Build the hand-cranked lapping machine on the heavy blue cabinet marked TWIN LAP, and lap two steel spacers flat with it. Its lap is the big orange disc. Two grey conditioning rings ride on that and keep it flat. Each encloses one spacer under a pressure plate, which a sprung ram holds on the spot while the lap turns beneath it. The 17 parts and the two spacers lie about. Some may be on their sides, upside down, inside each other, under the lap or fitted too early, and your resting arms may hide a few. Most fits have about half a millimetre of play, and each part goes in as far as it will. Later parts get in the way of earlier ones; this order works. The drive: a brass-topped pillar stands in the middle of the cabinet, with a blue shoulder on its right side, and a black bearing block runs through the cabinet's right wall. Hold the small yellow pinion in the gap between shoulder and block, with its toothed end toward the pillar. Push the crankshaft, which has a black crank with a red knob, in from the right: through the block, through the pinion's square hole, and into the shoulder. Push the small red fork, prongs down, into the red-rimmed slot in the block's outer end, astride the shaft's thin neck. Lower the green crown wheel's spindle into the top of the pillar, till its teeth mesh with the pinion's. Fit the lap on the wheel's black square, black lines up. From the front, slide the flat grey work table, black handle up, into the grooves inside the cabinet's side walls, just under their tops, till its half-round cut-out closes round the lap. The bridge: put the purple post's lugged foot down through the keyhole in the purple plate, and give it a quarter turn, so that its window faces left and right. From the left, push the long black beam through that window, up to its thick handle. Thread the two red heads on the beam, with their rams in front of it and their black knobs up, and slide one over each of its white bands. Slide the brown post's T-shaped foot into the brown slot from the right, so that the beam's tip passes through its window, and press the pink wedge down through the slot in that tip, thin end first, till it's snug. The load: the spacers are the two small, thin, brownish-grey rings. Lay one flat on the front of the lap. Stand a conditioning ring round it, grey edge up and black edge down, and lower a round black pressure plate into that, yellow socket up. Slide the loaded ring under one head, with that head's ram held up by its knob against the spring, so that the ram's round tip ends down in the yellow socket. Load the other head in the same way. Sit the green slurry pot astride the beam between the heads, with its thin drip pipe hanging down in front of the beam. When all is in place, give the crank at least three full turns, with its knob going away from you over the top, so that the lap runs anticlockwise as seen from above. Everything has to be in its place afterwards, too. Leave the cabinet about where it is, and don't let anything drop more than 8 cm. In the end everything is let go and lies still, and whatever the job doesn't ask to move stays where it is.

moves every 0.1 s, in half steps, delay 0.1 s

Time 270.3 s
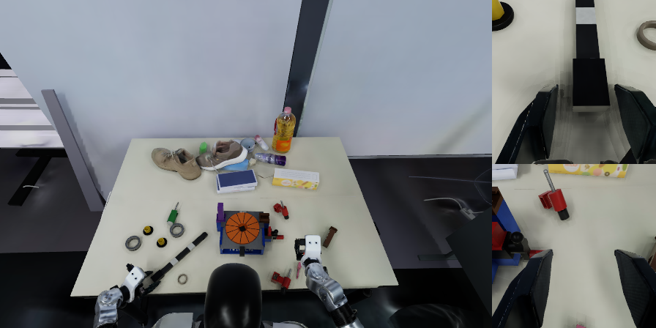C549 R560717349498544590600501502047e579697267 L428744324557555561573500432045e423703259

L481502483494494500500
L478498479494494500500
L466484468496494502500
L455472459498494502500
L455470459
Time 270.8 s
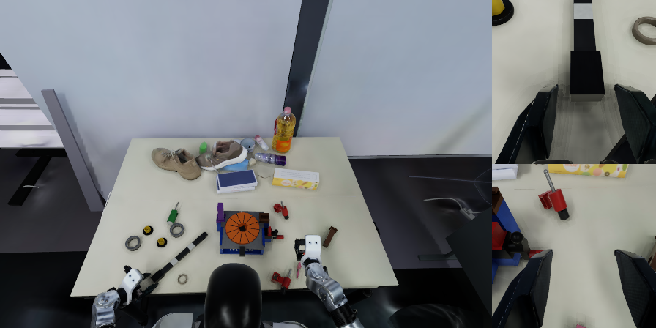C549 R560717349498544590600501502047e579697267 L426743321557556560573499432045e422701258

L458472467498494500500
L471482486494494504500
L478490500490494507500
L487494517481494513500
L490492529475494518500
